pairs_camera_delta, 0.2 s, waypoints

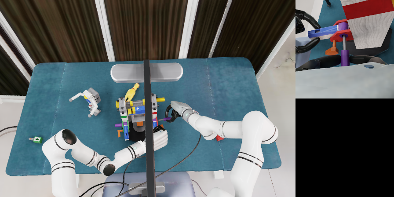R 93 102 1180, -68 56 47, -10 -71 69, 14, tips -8 101 114, -25 114 146, -24 69 86, -40 74 74, -55 78 62. L 39 160 1148, -6 -30 95, 100 -9 4, 19, tips -13 97 116, 3 117 149, 10 72 83, 28 75 80, 45 79 71. Camera 1238, -1 -49 -87

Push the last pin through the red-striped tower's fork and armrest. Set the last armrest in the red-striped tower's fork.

R: position x=-5 y=+2 z=-2 rotation rx=-0.1 ry=-0.5 rz=-0.3 grip=-14 thumb thumb_x=+0 thumb_y=+0 thumb_z=+0 index index_x=+0 index_y=+0 index_z=+0 | L: grip=-19 thumb thumb_x=+0 thumb_y=+0 thumb_z=+0 index index_x=+0 index_y=-1 index_z=+0
